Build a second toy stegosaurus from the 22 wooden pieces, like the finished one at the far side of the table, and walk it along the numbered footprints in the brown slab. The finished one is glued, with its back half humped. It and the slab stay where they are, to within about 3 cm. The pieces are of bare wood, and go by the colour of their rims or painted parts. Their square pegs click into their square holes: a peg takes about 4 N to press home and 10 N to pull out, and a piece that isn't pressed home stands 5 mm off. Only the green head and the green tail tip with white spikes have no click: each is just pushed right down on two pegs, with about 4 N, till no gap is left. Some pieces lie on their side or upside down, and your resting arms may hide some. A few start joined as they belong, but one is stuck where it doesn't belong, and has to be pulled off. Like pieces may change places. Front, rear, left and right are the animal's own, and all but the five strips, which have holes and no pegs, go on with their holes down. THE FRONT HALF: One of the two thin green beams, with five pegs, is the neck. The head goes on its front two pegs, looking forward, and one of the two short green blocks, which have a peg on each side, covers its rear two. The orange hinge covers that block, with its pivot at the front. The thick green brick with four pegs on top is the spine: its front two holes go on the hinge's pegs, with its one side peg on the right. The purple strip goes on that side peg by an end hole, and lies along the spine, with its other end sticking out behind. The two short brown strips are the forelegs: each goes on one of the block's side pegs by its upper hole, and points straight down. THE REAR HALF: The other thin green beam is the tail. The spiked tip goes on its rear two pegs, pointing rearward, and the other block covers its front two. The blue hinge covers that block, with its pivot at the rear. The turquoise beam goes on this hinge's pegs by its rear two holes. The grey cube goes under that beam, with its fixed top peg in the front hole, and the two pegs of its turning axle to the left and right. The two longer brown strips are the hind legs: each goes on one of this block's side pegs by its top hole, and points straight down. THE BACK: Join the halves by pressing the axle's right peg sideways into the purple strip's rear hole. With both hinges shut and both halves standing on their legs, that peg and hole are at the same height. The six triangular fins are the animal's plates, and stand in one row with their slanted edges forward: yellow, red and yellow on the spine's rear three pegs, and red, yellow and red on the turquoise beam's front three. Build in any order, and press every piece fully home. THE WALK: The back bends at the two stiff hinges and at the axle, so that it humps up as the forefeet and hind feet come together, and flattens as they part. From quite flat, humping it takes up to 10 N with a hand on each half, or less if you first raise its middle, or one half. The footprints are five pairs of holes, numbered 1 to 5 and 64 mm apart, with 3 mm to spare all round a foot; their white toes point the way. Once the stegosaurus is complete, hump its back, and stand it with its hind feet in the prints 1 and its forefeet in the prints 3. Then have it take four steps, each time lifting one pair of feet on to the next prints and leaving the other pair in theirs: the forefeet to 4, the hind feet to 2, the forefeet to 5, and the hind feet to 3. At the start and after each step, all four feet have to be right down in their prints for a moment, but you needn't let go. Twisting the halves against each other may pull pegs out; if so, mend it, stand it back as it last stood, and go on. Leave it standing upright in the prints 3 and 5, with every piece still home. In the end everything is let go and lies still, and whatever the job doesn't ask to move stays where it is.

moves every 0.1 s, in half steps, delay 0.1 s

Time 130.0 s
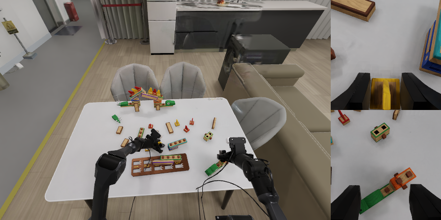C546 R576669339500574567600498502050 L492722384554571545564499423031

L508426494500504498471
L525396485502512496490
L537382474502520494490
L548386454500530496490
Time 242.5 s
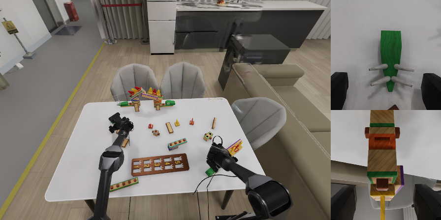C546 R587694350559572538445501584060 L405720422442562553568502573080

L490490530508508500500
L491490528508508498500
L495486526510508499500
L497482522510506499500
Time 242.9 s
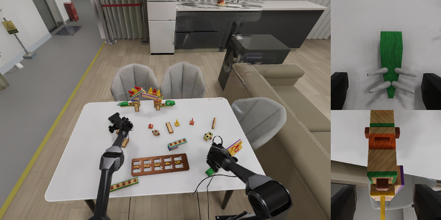C546 R587694350559572538445501584060 L403722423442562552569503573080

L501478522510506499500
L503476520510506501500
L503476520510508501500
L503476520510508501500
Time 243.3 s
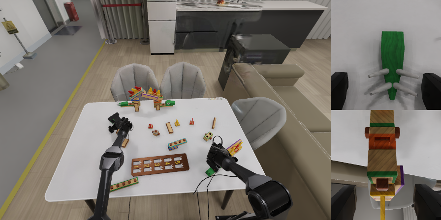C546 R587694350559572538445501584060 L403722423442562552568503573080

L503478518510506501500
L501480516508506500500
L501484512506504500500
L500488508
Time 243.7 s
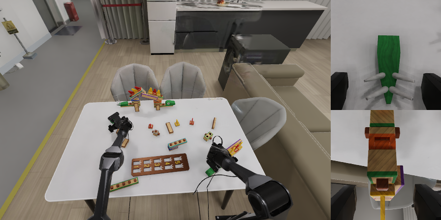C546 R587694350559572538445501584060 L403721425443561555570501571080

L500492504
L500494502
L502494502
hold
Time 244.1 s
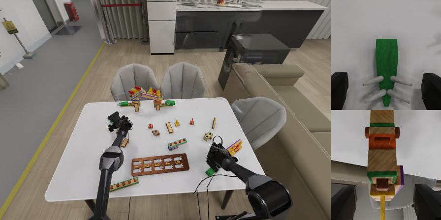C546 R587694350559572538445501584060 L403720426443560556570500571080

hold
hold
hold
hold
L500500500500500500460
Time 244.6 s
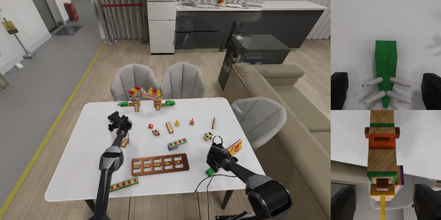C546 R587694350559572538445501584060 L403719426443560556570500571080

L500500500500500500460
L500498500500510500460
L498496500500522500460
L496496500500532500460
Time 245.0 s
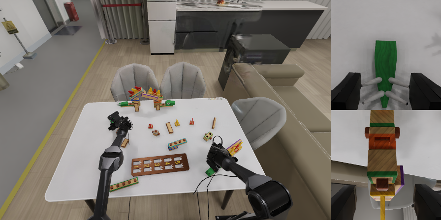C546 R587694350559572538445501584060 L403719426446560559574501568052

L490496501500538500460
L488500497500542500490
L486502493500546502490
L485506483500548502490
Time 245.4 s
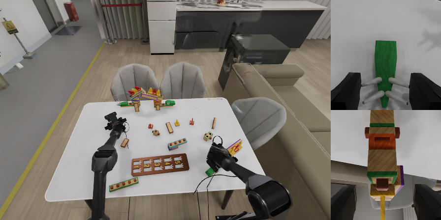C546 R587694350559572538445501584060 L401718425460560569587501550052

L485506475500546500490
L486504467500540498490
L486504461502534496490
L490504455502526494490
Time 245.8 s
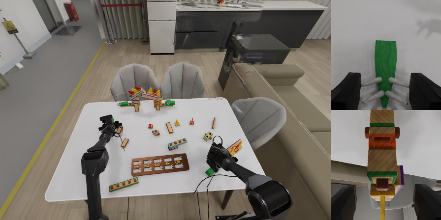C546 R587694350559572538445501584060 L396718420476560576596504527052

L494504452503520490490
L497506444502516492490
L499506438504514492490
L499506432504510492490
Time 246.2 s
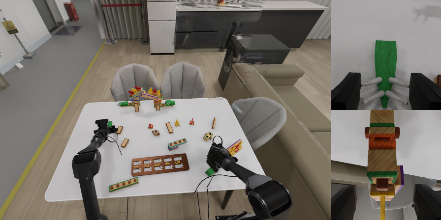C546 R587694350559572538445501584060 L394718410485561578599505515052

L500506428506506490490
L504506424507502488490
L506506428509500488490
L505504446509498486490
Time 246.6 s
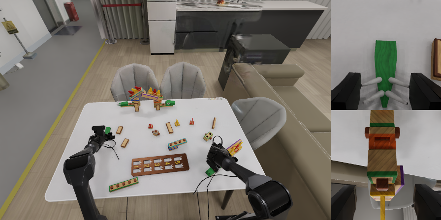C546 R587694350559572538445501584060 L394718397489562577599506509052

L504504456509496486490
L506504464509494486490
L506506468509492488490
L505508474509492488490
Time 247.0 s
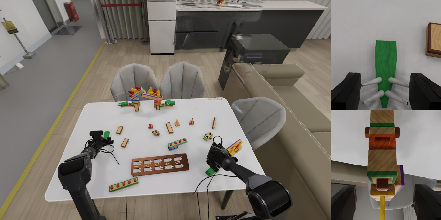C546 R587694350559572538445501584060 L394718389490562578600505508052

L503508482509492488490
L501508486509490486490
L501508488509488486490
L501510486509488486490
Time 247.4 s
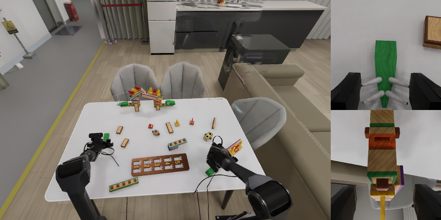C546 R587694350559572538445501584060 L395718385490562578599506508052

L501510486509488488490
L499510488509488488490
L498508494509490488490
L498508500509490488490
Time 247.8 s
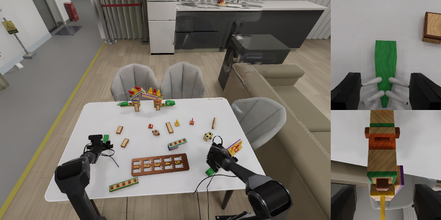C546 R587694350559572538445501584060 L395718382489562577599506510052

L498508504509490488490
L498510504509492488490
L500510504509492488490
L500510504509492488490
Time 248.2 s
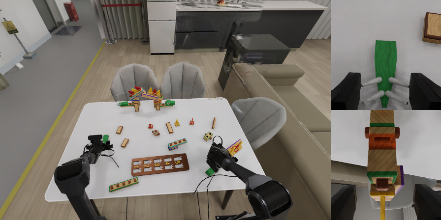C546 R587694350559572538445501584060 L395717382489561578599505510052

L500512502507492488490
L498512502502494492490
L498508500500496496490
L498504500
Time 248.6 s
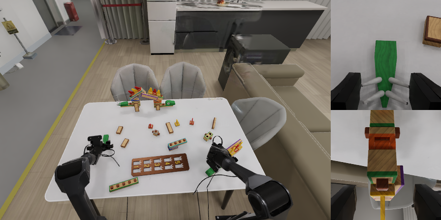C546 R587694350559572538445501584060 L395719383489560579599501513052

hold
hold
hold
L500500500500500500531
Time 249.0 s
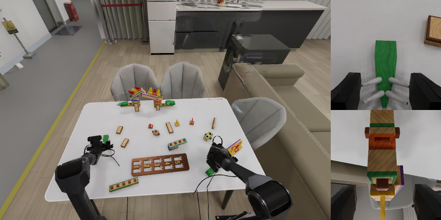C546 R587694350559572538445501584060 L395719383489560579599500514052

L500500500500500500531
L500496494500500500525
L503492486500500500506
L503484474
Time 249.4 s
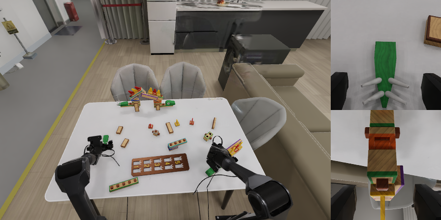C546 R587694350559572538445501584060 L395719382489560579599500514080

L506470466
L494446466498496506500
L480430467495494512500
L454426490483484517471
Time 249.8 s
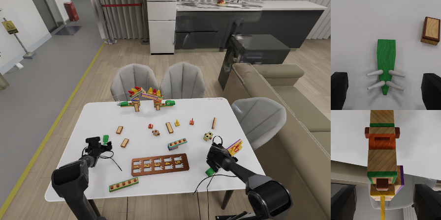C546 R587694350559572538445501584060 L394711377486559579599502516080

L436432507473476521471
L431446527463474516484
L440452535459476510500
L468472534454486500500
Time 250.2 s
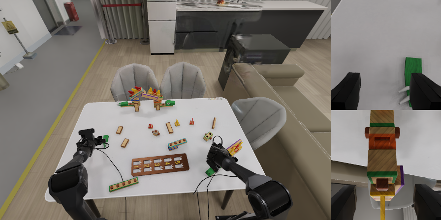C546 R587694350559572538445501584060 L382700381469567567595514529053

L490490530450490489500
L515506521449500483500
L531510516449506479500
L546520508453514476500
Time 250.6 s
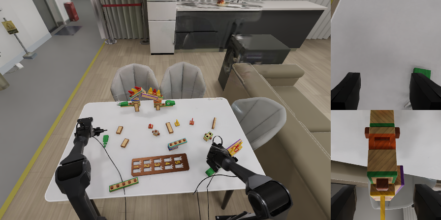C546 R587694350559572538445501584060 L381699388473583548595513530053

L556526501455518476500
L560538495461520476500
L557540489467518480500
L545528486477514487500
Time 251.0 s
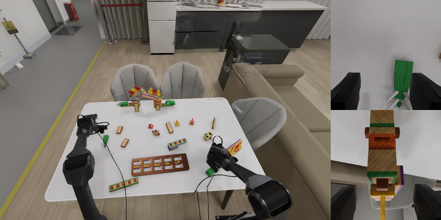C546 R587694350559572538445501584060 L388705391489593534598504521053

L533524486482512491500
L527518487486510493500
L523516487486508495500
L523514485486508495500
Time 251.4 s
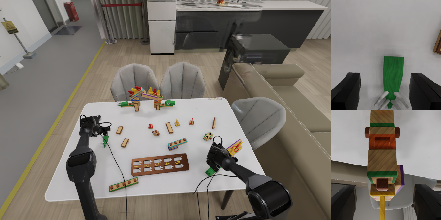C546 R587694350559572538445501584060 L391711392493595531598501518053

L519504483488506497500
L517502483490506497500
L517502483490506497500
L515506485490506497500
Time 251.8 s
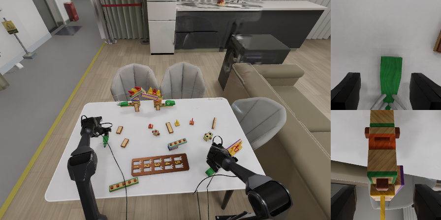C546 R587694350559572538445501584060 L392713392495595529599500517053

L515510485490506497500
L515508485492506500500
L513498487494504500500
L513494487494504500500
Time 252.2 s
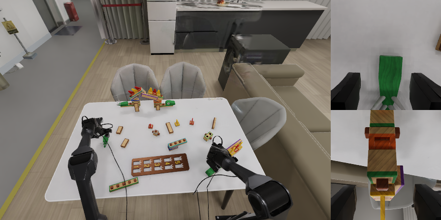C546 R587694350559572538445501584060 L392715392495596528599500516053

L515492485492504500500
L515494483492504500500
L515492483492504500500
L511494483492504500500
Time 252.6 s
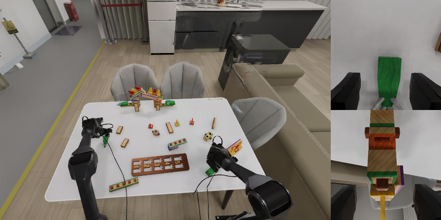C546 R587694350559572538445501584060 L393716392496596528599500516052

L507492486494504500500
L503492490
L500496494
hold
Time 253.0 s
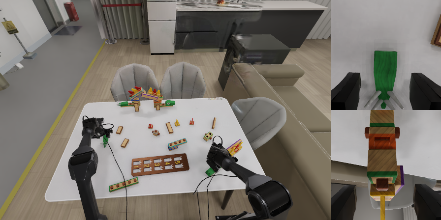C546 R587694350559572538445501584060 L394714390496596526599500514052

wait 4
L498514504
L498524508
L497532512
L497534514
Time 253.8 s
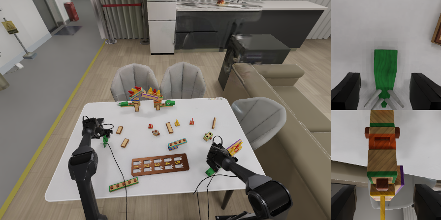C546 R587694350559572538445501584060 L394716390497597524599500514052

L497530516
L497518516
L497514518
L497516518
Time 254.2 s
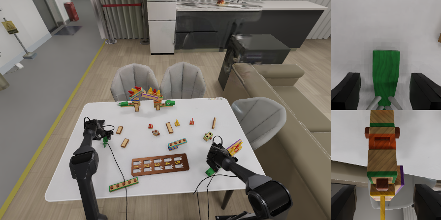C546 R587694350559572538445501584060 L394720390497597524599500514052

L497518518
L497516518
L497508518
L497502516
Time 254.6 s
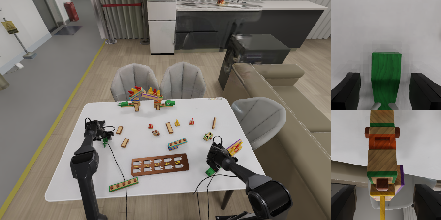C546 R587694350559572538445501584060 L394723390497597523599500514052

L497500516
L497498514
L497498514
L497500514
L497500512
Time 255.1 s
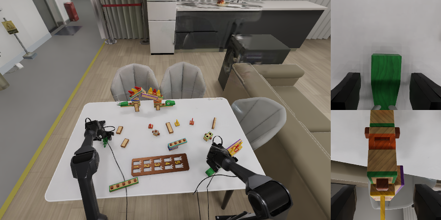C546 R587694350559572538445501584060 L394723391497597524599500514052

L498500508
hold
hold
hold
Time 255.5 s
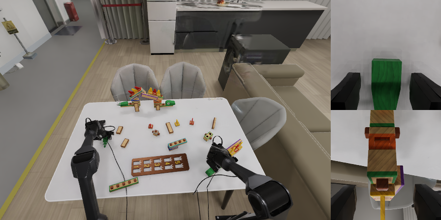C546 R587694350559572538445501584060 L393723392496597525599500514052

hold
L500500500500500500460
L500500498500500500460
R474492491496502506500 L500490498500500500463
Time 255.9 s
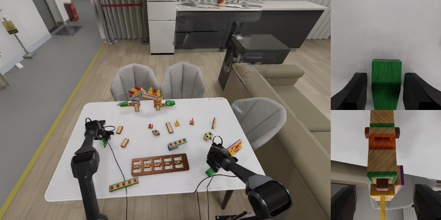C546 R587694350559572538445501584060 L393723392496597525599500514031

R449486483493504514500 L500480498500500500471
R429496480487504523520 L505468488498506500471
R419510478483506529520 L511458475496514502471
R431516480485504525510 L512458471496516502490
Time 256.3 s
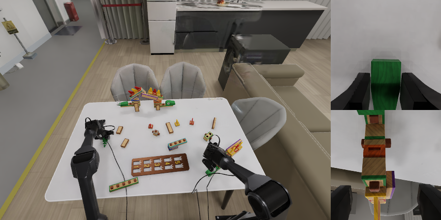C546 R577693348551579533447499585079 L394720392496596526599501512031

R429524480483504525500 L520462459494522500490
R423530480483502527500 L527470447492528500490
R427528482483502527500 L527478445490528497490
R421528482483502529500 L529480443490528497490
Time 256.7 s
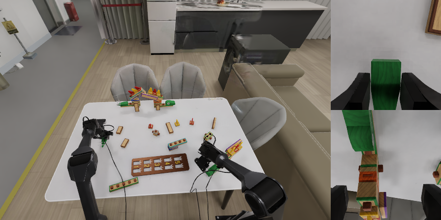C546 R565696345540588525449500586080 L396714387498597525600503497031

R417528482482502531500 L531482439492530498490
R417528482482502531500 L531484439492528498490
R413526480484502531500 L531486439492530498490
R407526479484500533500 L531488439492530498490
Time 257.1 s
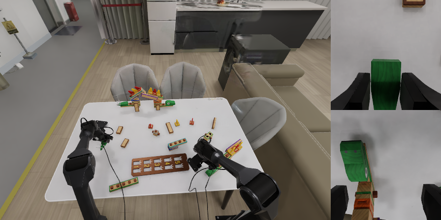C546 R554700343528595516450501586080 L400710379501597523598503480031

R407522481484500533500 L531492439492528498490
R403520481486502535500 L531496437492528496490
R399518483486502537500 L533498434492530496490
R399516483488504537500 L533500436494530496490
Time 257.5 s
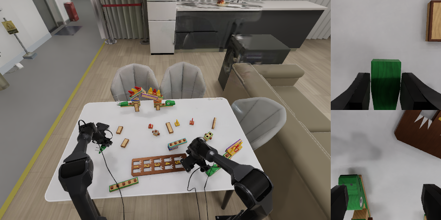C546 R541704340515599507450502586080 L404706370504598520593503464031

R395512481486504537500 L535502434494530496490
R391510480486504539500 L535504434494528494490
R391506480486506539500 L535508434492528494490
R389502478488506539500 L536510430492528494490
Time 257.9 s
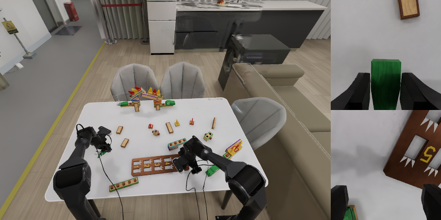C546 R528707337501600498450502586080 L409704360508598519585504448031

R387498478486508539500 L538514428492530494490
R389496478486508541500 L538516428492528494490
R387492478486510541500 L538518426492530492490
R385488478486512543500 L538520424492528492490
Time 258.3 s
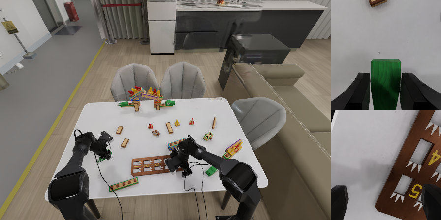C546 R515709334487599490451502587080 L413702350511598518575504434031

R385482480486512541500 L540522424492528492490
R383478480486514541500 L538524422490528492490
R383474478484514543500 L540528420490528492490
R385470480484514543500 L540530422489528489490
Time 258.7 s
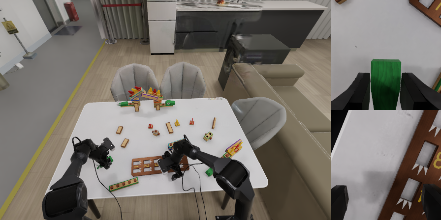C546 R501711331473595483453502588080 L418702340513598517562505422031

R385464480484516543500 L540532422489526489490
R383458480484518543500 L540534420489526489490
R387456482484518543500 L540534422489524487490
R385450482482518543500 L538536428489522487490
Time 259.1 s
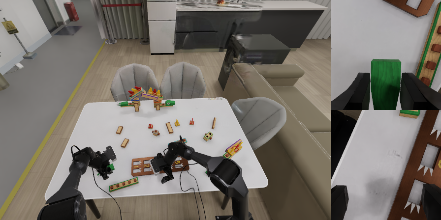C546 R487711327459588477455503589080 L423702329516597516548506413031

R383446484482520545500 L535538432487520487490
R395444487484520541500 L533536442487516487490
R400442489484520541500 L531538443487514487490
R408440491484520539500 L531538447487512487490
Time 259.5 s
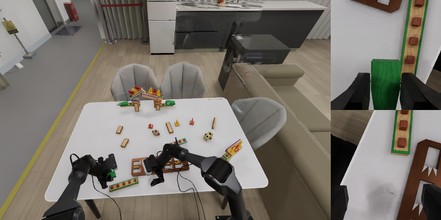C546 R474710324447580472459504591080 L426704322519597515538507408031

R420440496486518533500 L526538453485508487490
R428440496486518531500 L524540459485506487490
R434440499488516529500 L522542463485504489490
R438440499488516529500 L522542465485504489490
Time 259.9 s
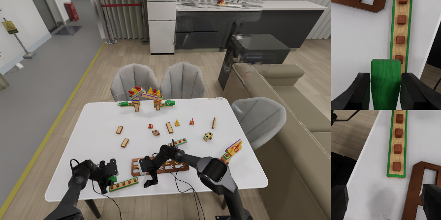C546 R467710322440574470461505592080 L428706318520597515532508406031

R444446499489516527500 L522544469483502487490
R450448501491516526500 L521544473483500487490
R454450504491516526500 L521546477481498487490
R460448504493516524500 L521544477481498487490
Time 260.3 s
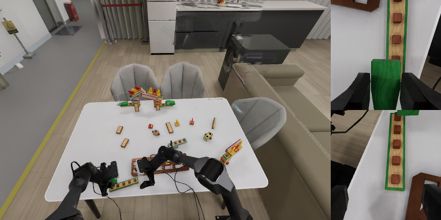C546 R463711322436570469462506592080 L428708317519597516530510405031

R464444504493514522500 L521544475479498487490
R470444504493514518500 L521546473481498487490
R474444505493514518500 L521544473479498487490
R474444505493514518500 L521540473479498487490
